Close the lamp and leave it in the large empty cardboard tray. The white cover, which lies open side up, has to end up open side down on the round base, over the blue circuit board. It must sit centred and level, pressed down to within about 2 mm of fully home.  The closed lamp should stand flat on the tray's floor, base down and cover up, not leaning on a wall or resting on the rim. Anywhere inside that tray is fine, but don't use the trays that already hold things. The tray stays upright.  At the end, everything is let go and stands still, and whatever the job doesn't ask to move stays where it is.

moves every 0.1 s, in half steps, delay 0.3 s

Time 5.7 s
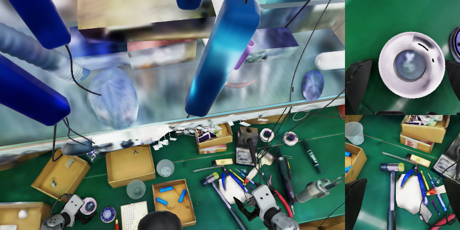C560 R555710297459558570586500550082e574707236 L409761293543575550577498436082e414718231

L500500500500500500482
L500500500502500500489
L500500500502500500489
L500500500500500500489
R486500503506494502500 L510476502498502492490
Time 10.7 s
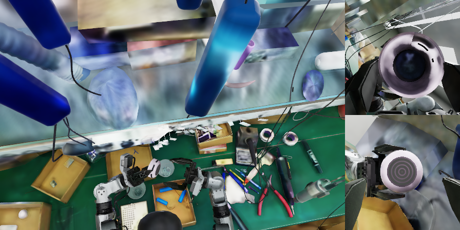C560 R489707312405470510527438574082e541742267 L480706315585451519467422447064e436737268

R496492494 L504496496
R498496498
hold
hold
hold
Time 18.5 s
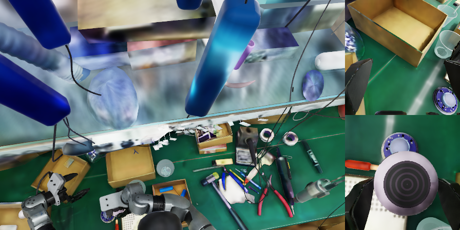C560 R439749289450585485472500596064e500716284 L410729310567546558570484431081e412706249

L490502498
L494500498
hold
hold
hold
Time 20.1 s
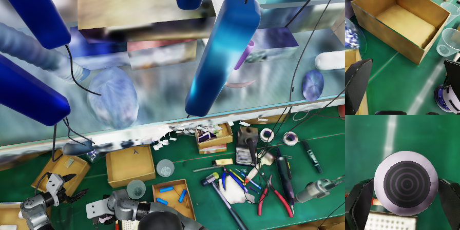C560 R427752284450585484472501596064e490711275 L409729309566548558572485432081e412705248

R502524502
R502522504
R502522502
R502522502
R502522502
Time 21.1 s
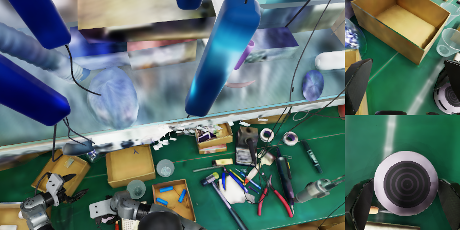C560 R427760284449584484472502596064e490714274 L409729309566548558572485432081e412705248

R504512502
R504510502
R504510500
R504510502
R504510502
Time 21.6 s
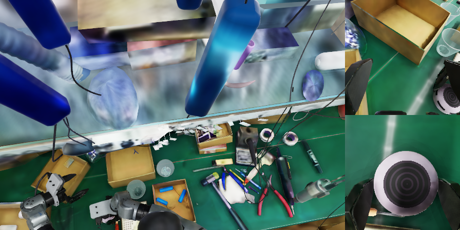C560 R427761284449584484472501596064e490714274 L409729309566548558572485432081e412705248

R504510502
R504510502
R504510502
R504510502
R504510502
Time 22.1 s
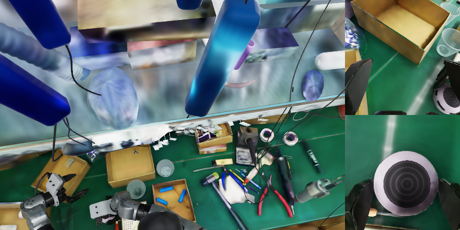C560 R427761284449584484472501596064e490714274 L409729309566548558572485432081e412705248

R504510502
R504510502
R504506502500500498519
R504500502500500498519
R518472503498500508514
R530446507497500518500
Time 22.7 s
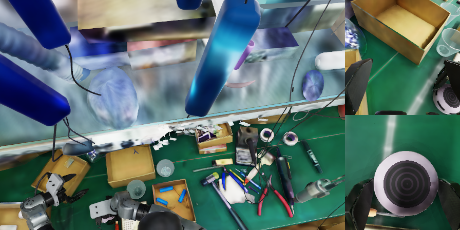C560 R427762284449584484472501596066e491714274 L409729309566548558572485432081e412705248

R545434512499500524500 L502506492498504504500
R548432506501498524500 L507512486498508510500
R550438503499500526500 L509516482497512512500
R556448509499504524500 L513516479497516514500
R562454511497508524500 L513518475495518518500
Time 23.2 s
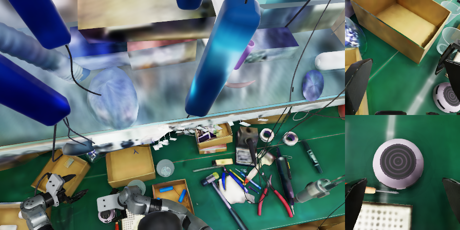C560 R433754288440579483475502597081e500721280 L409730308565549557572485432081e412705248

R565456517499510524500 L513520471495518520500
R542468508499506518500 L513510485499514512500
R544470510499506518500 L513510485499514512500
R551470517497508520500 L511516481497516516500
R569466523497510524500 L514524469495520520500
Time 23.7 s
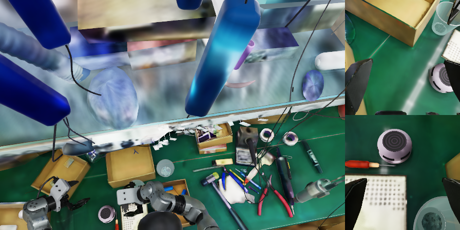C560 R447745293427567487482499598081e515729284 L410735302564560547565490425081e412702244

R545472514499506518500 L513514483499516514500
R545470512499506518500 L513512483499516512500
R553470517497508520500 L513516481497516514500
R569468523497512522500 L512524469493520520500
R545472514499508518500 L511516481497514512500
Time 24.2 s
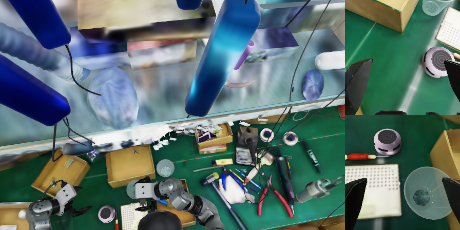C560 R458739297418557491488498599081e526733283 L413739297562569537557494418081e412697242

R545472514499508518500 L511518479499514512500
R555472519499508518500 L509524472495514516500
R565470523499510520500 L510526466493516518500e508476498
R547474516499506516500 L507524474493512512500e502492492
R539480512499506514500 L503528470491512514500
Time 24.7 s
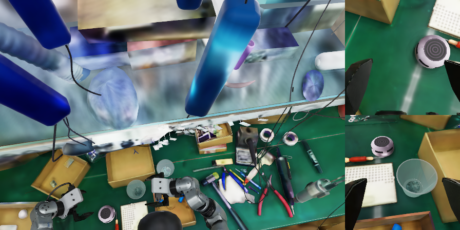C560 R470733301411545497497500600081e534736279 L415742292556578528547498412081e414690243

R535484512497504512500e533498488 L502534464487510515500
R534488510498504510500e535496490 L504526468491512516500
R528488507498504508500 L503522474493510512500
R520492505498504508500 L501518478494508510500
R514498505 L499514484496504506500e497504490
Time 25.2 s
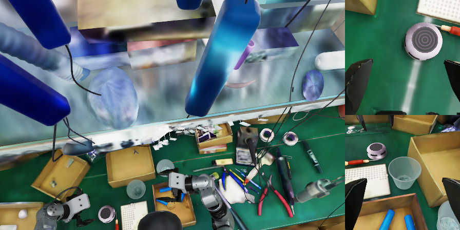C560 R480728305406535502502500600081e541737276 L417746287550585520537500407081e416686243

R506502500 L499514484496504506500e497506488
R502504500 L499518482494504506500
R502506498 L497522472490504509500
R502506498e516494499 L499516480494506510500
R502506498e516494499 L499516480494506510500
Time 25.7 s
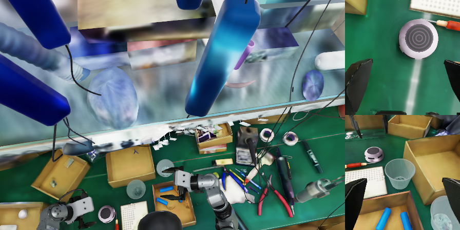C560 R484726306405531505505500600081e544737275 L418748285546587516532501405081e417685242

R500506498 L501514484496504506500
R496504496 L497510488496502504500
L496508492e496508494
L496506494
L494508492
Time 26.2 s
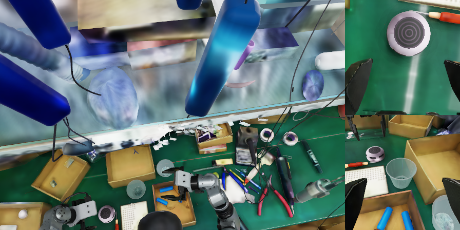C560 R484726306405531504504501600081e546736274 L419750282542590512528500404081e417683242

L495508488494500502500
L496504496
hold
hold
hold
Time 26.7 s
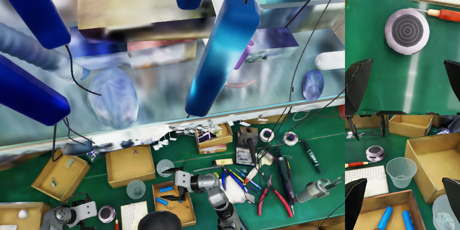C560 R484727306405531504504501600081e546736274 L418751282541590511528499404081e417684241

hold
hold
L506510506
L509522512
L517530515
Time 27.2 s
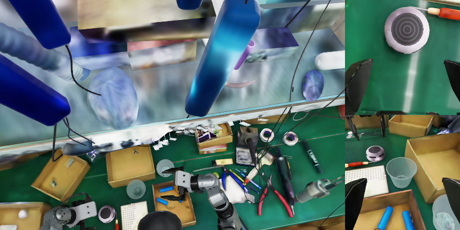C560 R484727306405531504504501600081e546736274 L418751282541591511528499404081e417685241

L521532513
L524528509
L524524509
L522518507
L516512505
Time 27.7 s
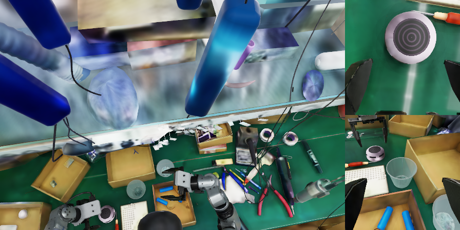C560 R484727306405531504504501600081e546736274 L421756283542590511528498404081e415688242

L514506503
L516506503
L518506503
L520506503
L520506503
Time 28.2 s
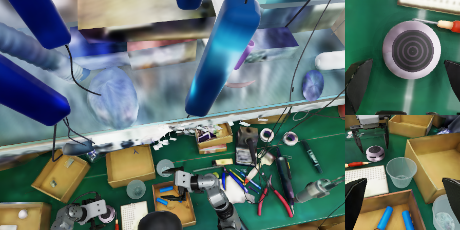C560 R484727306405531504504501600081e546736274 L425759284541590511528498404081e414690242

L514504503
L508502502
L504500504
L504500502
L504500502
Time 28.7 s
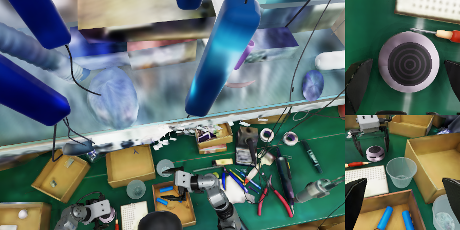C560 R484727306405531504504501600081e546736274 L427761284541590510528498404081e414691242

L504498502
hold
hold
hold
hold
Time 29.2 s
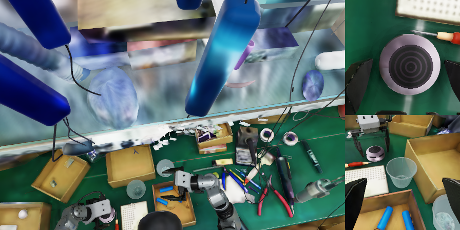C560 R484727306405531504504501600081e546736274 L428761285542590511528499404081e414691242

L498500500500498500471
L500500500500500500471
L500500500500500500482
L500500498500500500489
L500500500500500500489
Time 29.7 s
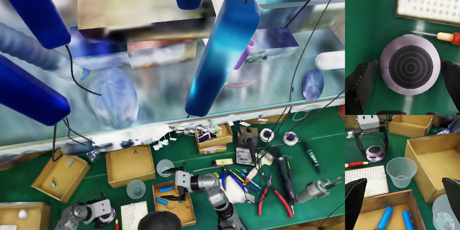C560 R484727306405531504504501600081e546736274 L428760285541590511528499404067e414691242

L500500500500500500489
L500484500
L500466500
L500432504
L502408506500500494490
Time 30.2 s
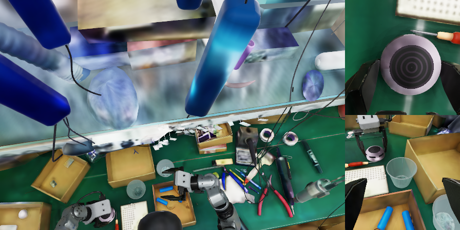C560 R484727306405531504504501600081e546736274 L428760285541591511528499404064e414690242

L487402523503498486490
L472406541505498478490
L468434544507498480490e474550503
L472454537507498488490e478548503
L477476521502498496490
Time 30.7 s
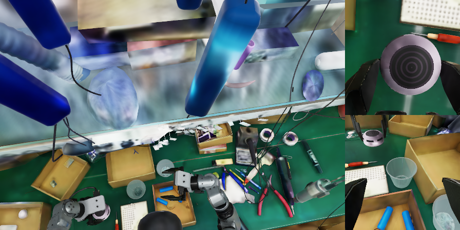C560 R484727306405531504504501600081e546736274 L426745287543590510527498404064e418683241

L477488511498498498490
L483484513
L485484513504498496490
L485484513
L487486513504498496490
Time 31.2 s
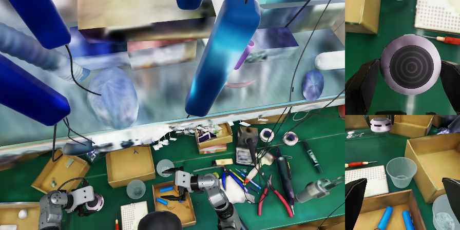C560 R484727306405531504504501600081e546736274 L421738293551585512527498404064e413692242

L491488512
L494492506
L498494504
L500494502
L500494502
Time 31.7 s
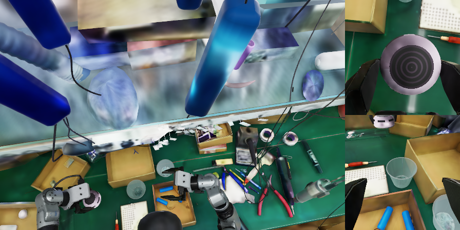C560 R484727306405531504504501600081e546736274 L419736295553584514528498404064e412696244

L500494502
L500494502
L500496502
hold
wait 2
L515492521500498496490
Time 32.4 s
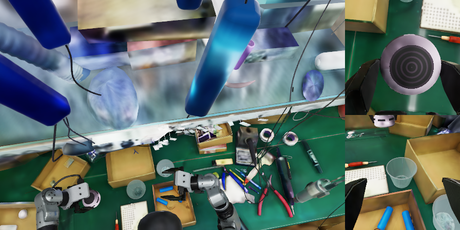C560 R484727306405531504504501600081e546736274 L419736295553584514528499404064e412697245

L528484541502494492490
L537484558500490492490
L537490558496488494490
L536500550494488496490
L534510550492486500490
L535508558494486502490
L541506564496486504490
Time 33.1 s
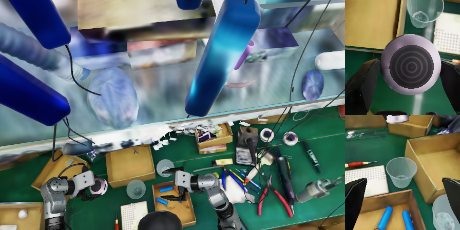C560 R484727306405531504504501600081e546736274 L426731306559578520532501405064e413702252

L537508566496484506490
L537510566496484508490
L537510566496484508490e531488558
L537514566496484508490e535484556
L539518566496484508490
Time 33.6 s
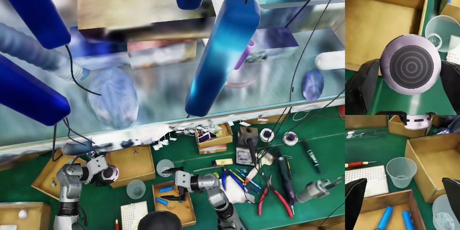C560 R484727306405531504504501600081e546736274 L436731319558578523540498408064e417704264

L541524562494486506490
L533532560496484510490
L527544559495484514490
L520536543497488514490
L510546531495490516490
